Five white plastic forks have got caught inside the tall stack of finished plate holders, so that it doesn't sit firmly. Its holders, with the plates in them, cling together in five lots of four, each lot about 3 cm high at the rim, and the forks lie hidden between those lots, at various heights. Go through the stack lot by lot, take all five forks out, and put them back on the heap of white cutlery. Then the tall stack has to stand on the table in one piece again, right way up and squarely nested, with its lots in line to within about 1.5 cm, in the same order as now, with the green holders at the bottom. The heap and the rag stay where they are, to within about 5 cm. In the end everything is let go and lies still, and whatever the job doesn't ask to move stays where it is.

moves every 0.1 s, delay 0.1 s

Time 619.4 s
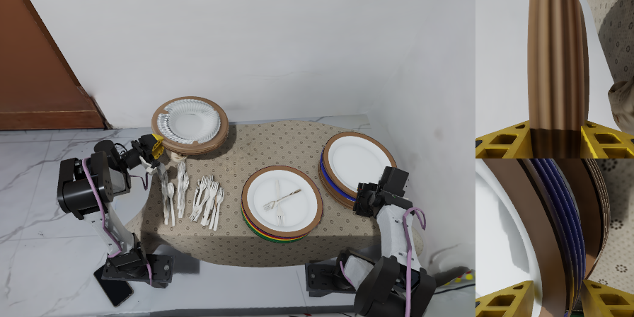C559 R605719350505587550480550415033 L443705395575507565497600494029

R503519497499503499490
R502517495498503499490
R501517495498503500490
R501517495498503500490
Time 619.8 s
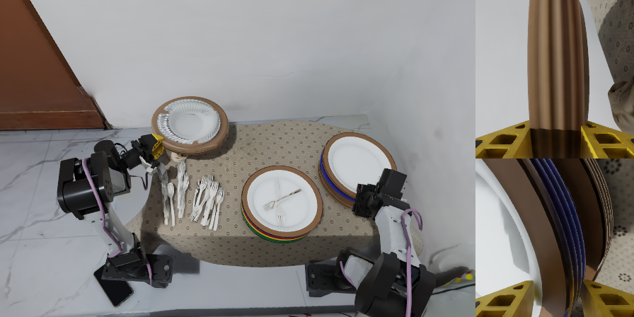C559 R605722351505586551481551416033 L443705395575507565497600494029

R501519495497503500490
R501517494497503500490
R501513494497503500490
R501511494498503500490
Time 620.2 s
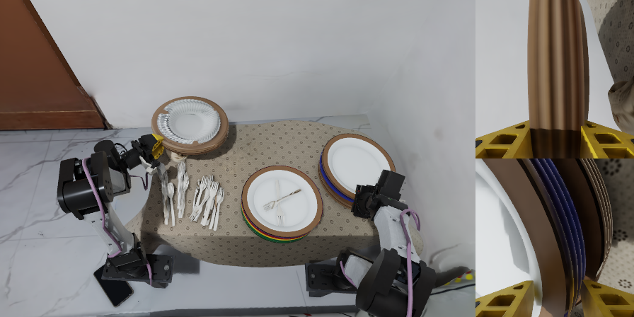C559 R605723351505586551480551416033 L443705395575507565497600494029

R501510494498503500490
R501510493497503500490
R500511493497503500490
R501509493497502500490
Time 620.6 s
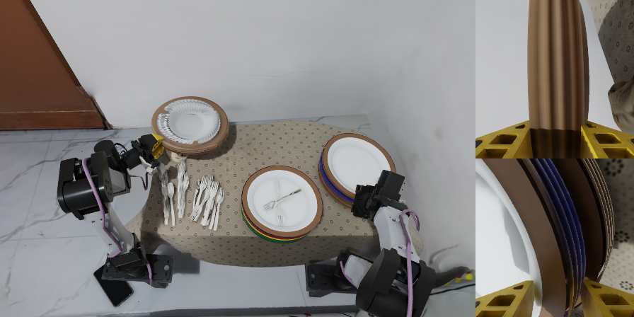C559 R605725351505586550480550416033 L443705395575507565497600494029

R501506495498502500490
R501503498
hold
hold
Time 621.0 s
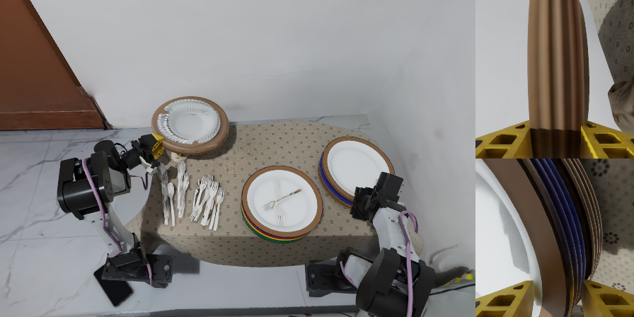C559 R605726350506587550479550416033 L443705395575507565497600494029

hold
hold
hold
R499501499499499500522
R499501499499499500522
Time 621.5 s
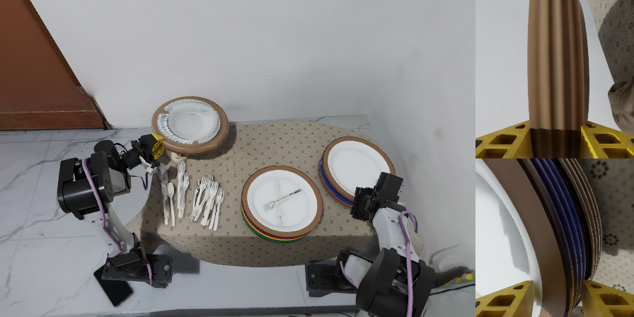C559 R606725351507586551479551417044 L443705395575507565497600494029

R499501499499500500520
R497504494496500501500
R497506492495500502500
R498506491495500501500
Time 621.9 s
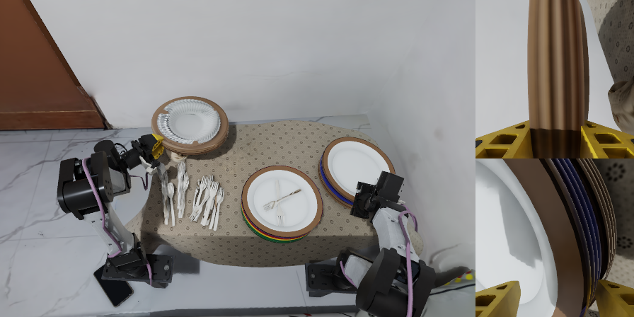C559 R606725352508585553479553418054 L443705395575507565497600494029

R498505492495500501500
R497494492496500501500
R499482493
R493465494498498499479
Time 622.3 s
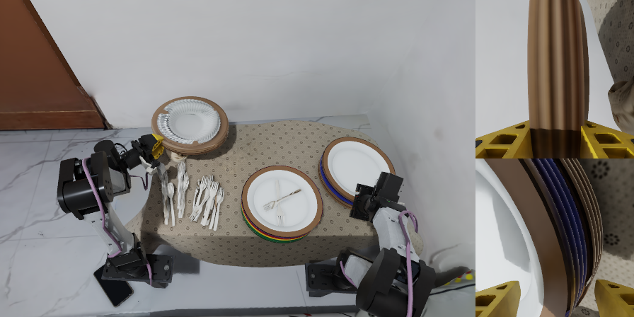C559 R605723350506587549478549415049 L443705395575507565497600494029

R487454494498496498479
R472466493493491497489
R462484491488488497500
R468501488486491498500
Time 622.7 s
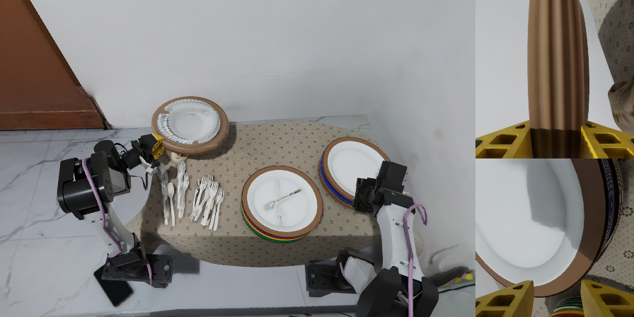C559 R595711351502588547492547412034 L443705395575507565497600494029

R471506488486492497500
R470503492487492495500
R472500496490492495500
R471498498490492495500
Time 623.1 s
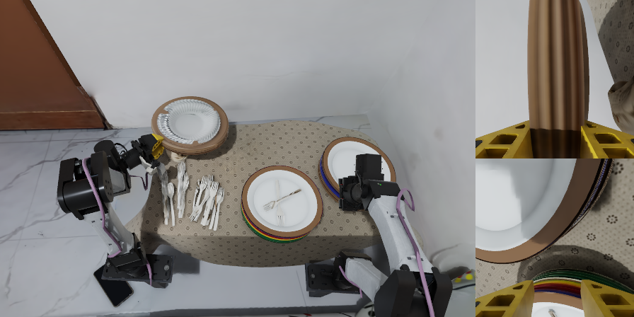C559 R584712350499593536505536407034 L443705395575507565497600494029

R470499497489491494500
R474499497491492495500
R471499497490491495500
R470499496490491494500
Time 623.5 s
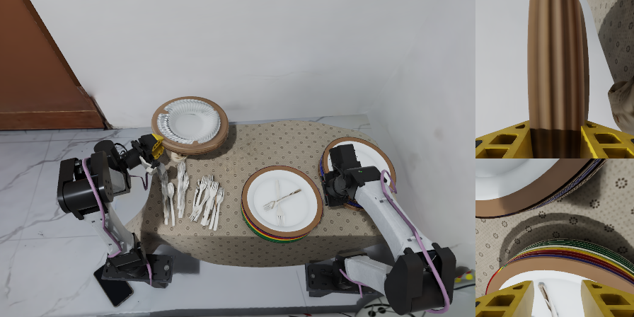C559 R573712351499597526518526405034 L443705395575507565497600494029

R474499498491492494500
R471500497490491494500
R472500496489491494500
R475500496490491494500
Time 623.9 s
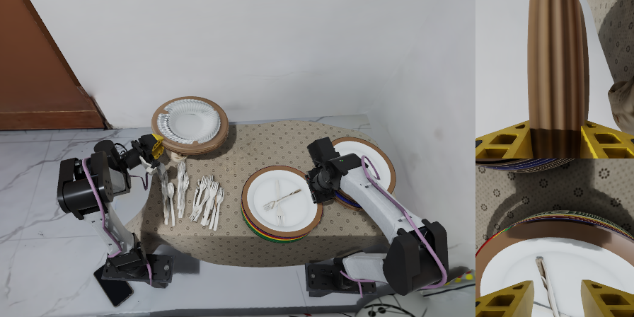C559 R563711352499598518530517406034 L443705395575507565497600494029

R476500495491491495500
R481500494491493495500
R482500494491493495500
R485501494492494495500
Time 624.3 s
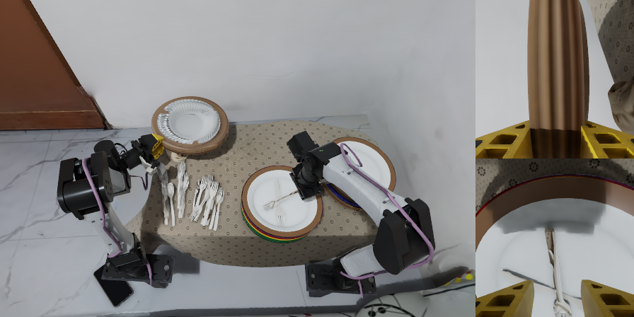C559 R553711354501599511540510409034 L443705395575507565497600494029

R489501493493495496500
R495501492494497497500
R497500493495498497500
R496501493495497497500
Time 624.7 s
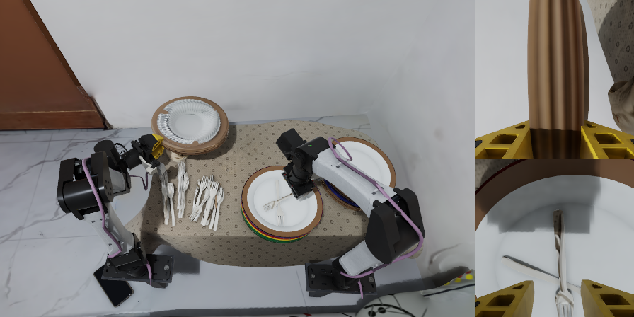C559 R550711354502600508544506410034 L443705395575507565497600494029

R493501494495497497500
R493501494494496498500
R493501494494497498500
R495501494495497498500
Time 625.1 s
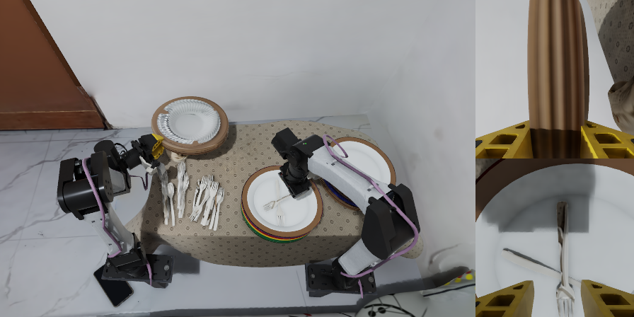C559 R547711354503600506547504412034 L443705395575507565497600494029

R498501493495498498500
R500502493496498498500
R502502493496499498500
R501502494496499498500
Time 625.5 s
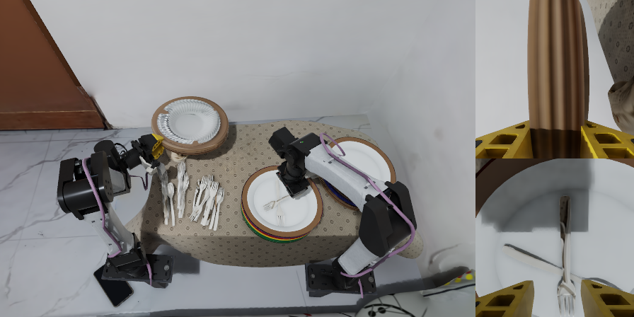C559 R546711354503600505548503412034 L443705395575507565497600494029

R501502494496499498500
R501501495497499499500
R501500496
R501500497
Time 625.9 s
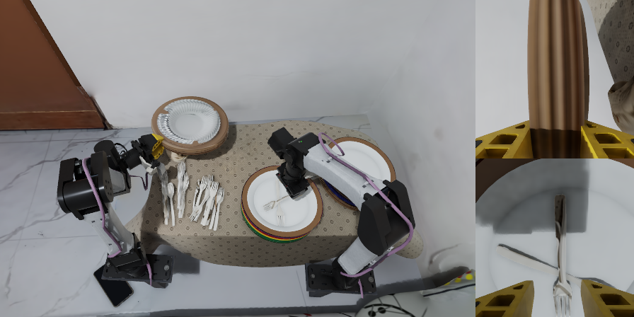C559 R547711353505600502548499412034 L443705395575507565497600494029

hold
hold
hold
R501512499
R501522499
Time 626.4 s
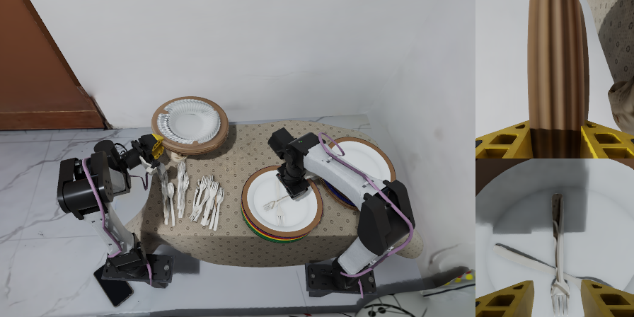C559 R547712352505600501548498413034 L443705395575507565497600494029

R501523499
R498522502
R496520505
R497521504
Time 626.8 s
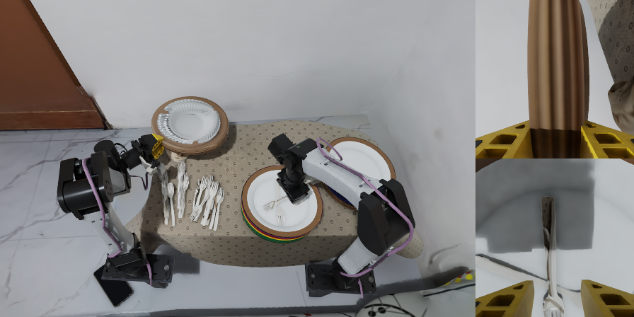C559 R547718351505600501549498413034 L443705395575507565497600494029

R498520504
R497517504
R497514504
R498514503
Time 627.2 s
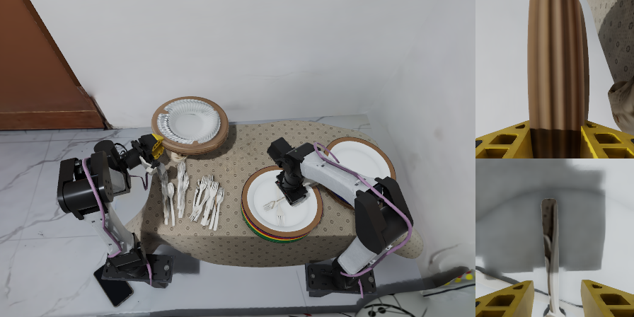C559 R547722352505600501549499413034 L443705395575507565497600494029

R499514502
R499515501
R499514501
R499511502
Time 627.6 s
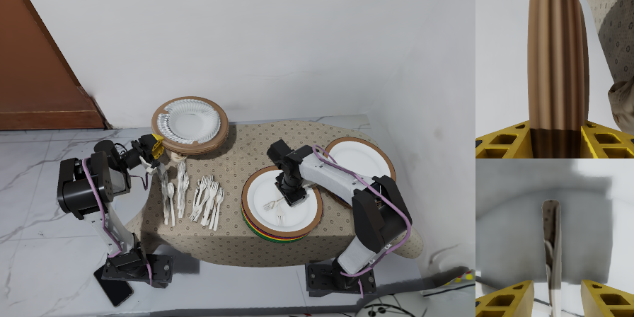C559 R547724352505600501549499413034 L443705395575507565497600494029

R499508502
R499506502
R500506501
R500506500
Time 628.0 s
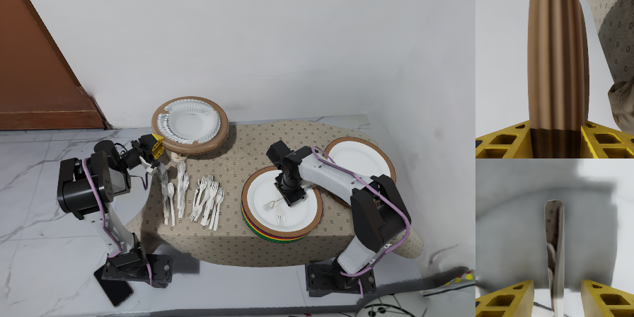C559 R547725352504600502549500413034 L443705395575507565497600494029

R500505500
R500505500
R501504499
R501504499
R501504499
R501504499
R501504499
R501504499
R501504499
R501504499
R501503499499500499494
R501501499499500499494
R501501498499500499489
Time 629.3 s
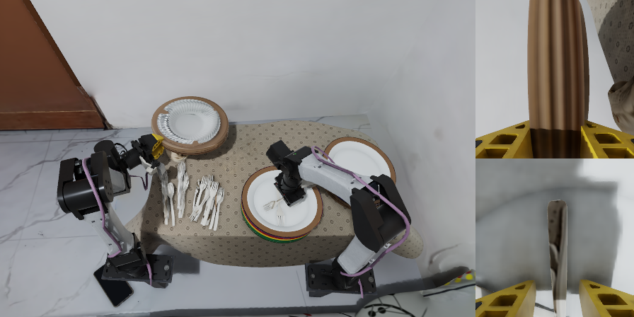C559 R546725353504600503549500413029 L443705395575507565497600494029

R501501498499500499489
R501501498499500499489
R501500498499500499489
R501500498499500499491
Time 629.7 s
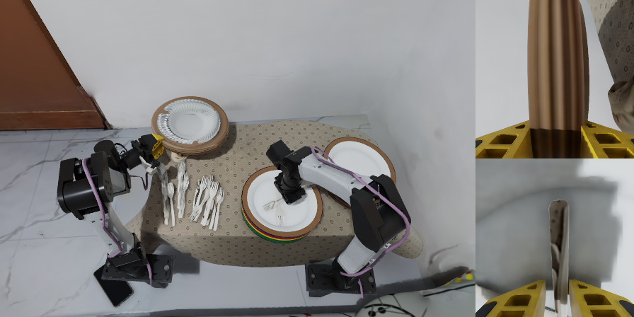C559 R546725353504600503549500413012 L443705395575507565497600494029

R501500498499500499493
R502500498499500499495
R502500498499500499495
R501500498499500499495
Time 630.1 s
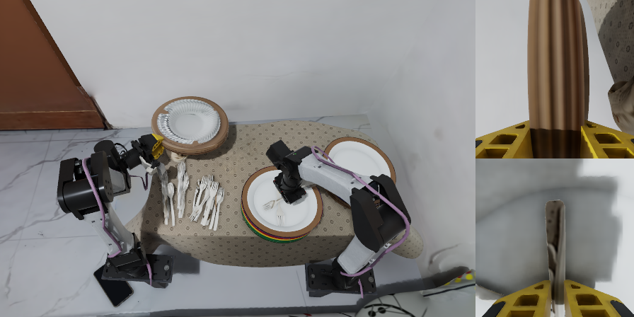C559 R546725353504600503549500413008 L443705395575507565497600494029

R501500498499500499504
R501500498
R501500498
R501500498
R501500498
R501500498
R501488498
R501476498
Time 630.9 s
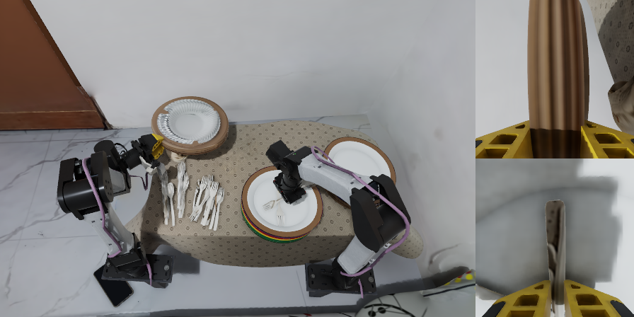C559 R547725352506600501549498413008 L443705395575507565497600494029

R491458499500498500500
R478442504503496502500
R464452505505493504500
R461471502504492503500
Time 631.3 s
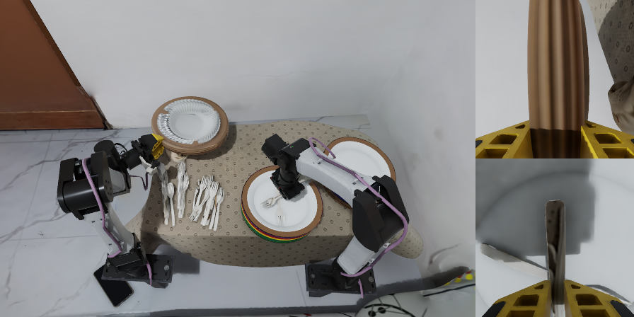C559 R538712353504600503556500417008 L443705395575507565497600494029

R461489499502492501500
R470493501502495501500
R466490506504495504500
R463488508505495505500
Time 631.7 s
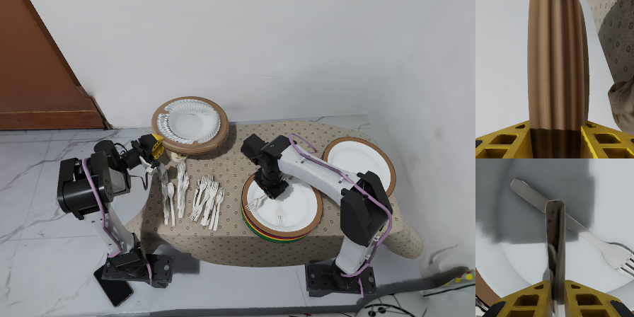C559 R528713351506600501564497423008 L443705395575507565497600494029

R455488509506493506500
R463490508506494505500
R463492507505494505500
R461493508505494505500
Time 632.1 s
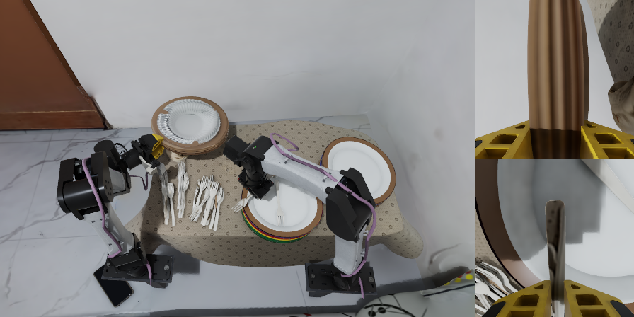C559 R517714351505600503570499428008 L443705395575507565497600494029

R454494510506492506500
R463494508506493505500
R464495508506493505500
R461496510506492506500
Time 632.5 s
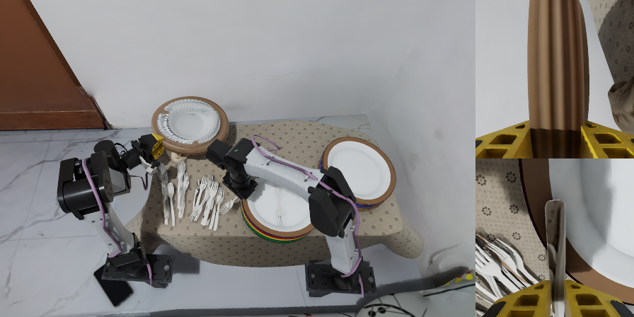C559 R504716351503600504576500435008 L443705395575507565497600494029

R454498511506490506500
R462497510506491506500
R463499509506491505500
R462500510506490506500
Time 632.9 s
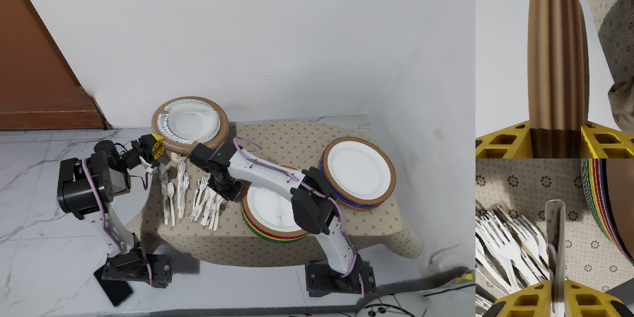C559 R494720351502600505581502442008 L443705395575507565497600494029

R456502511507489506500
R466500510506491506500
R476504509506492505500
R483505511506493506500
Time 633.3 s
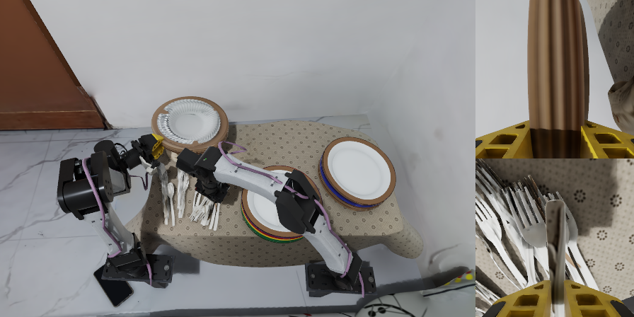C559 R485725351500600506587503450008 L443705395575507565497600494029

R483506513506494507500
R484509512506494506500
R486507511505495505500
R487504510505497505500
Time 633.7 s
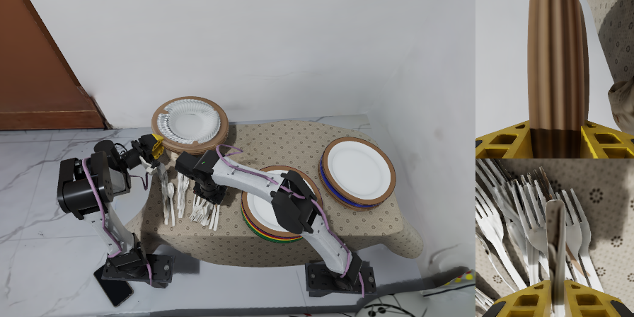C559 R483730352499600507589504455008 L443705395575507565497600494029

R489502510505498506500
R490501510505499506500
R491501510505499505500
R489499511505499506500
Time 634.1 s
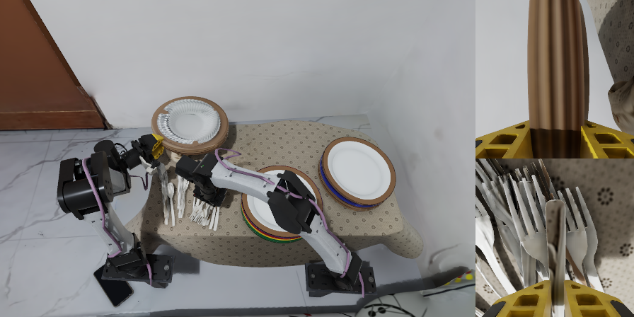C559 R483733352499600507590504456008 L443705395575507565497600494029

R489499511505499506500
R491498511505500505500
R491497510504500505500
R491497510504500505500
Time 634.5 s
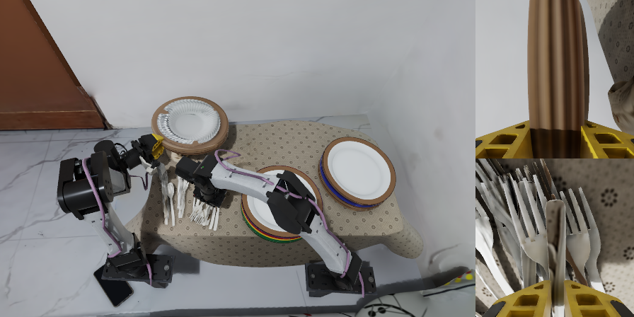C559 R483734352499600508590505456008 L443705395575507565497600494029

R491496510504500505500
R491496510504500505500
R491496510504500505500
R492496510503500505500
R493497508503500504500
R495497505502499503500
